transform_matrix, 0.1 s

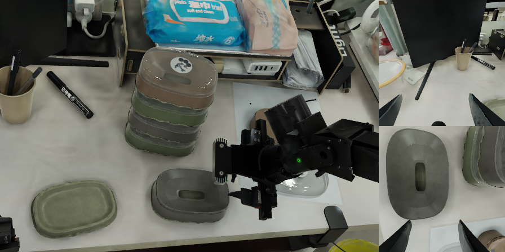R 317 -120 73, 34 31 -89, 94 -12 32, 58. L 244 328 142, 98 12 -13, 12 -99 -4, 88. Camera -105 192 772, 59 -27 -76, -17 -96 21
right matrix: 0.006 0.939 0.343 0.317 0.943 -0.119 0.309 -0.120 0.332 0.321 -0.887 0.073; gripper: 0.058
left matrix: 0.130 0.120 0.984 0.244 -0.025 -0.992 0.125 0.328 0.991 -0.040 -0.126 0.142; gripper: 0.088

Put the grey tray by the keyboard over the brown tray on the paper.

right matrix: 0.011 0.916 0.401 0.324 0.949 -0.136 0.285 -0.104 0.316 0.377 -0.871 0.075; gripper: 0.051
left matrix: 0.130 0.120 0.984 0.244 -0.024 -0.992 0.124 0.328 0.991 -0.040 -0.126 0.143
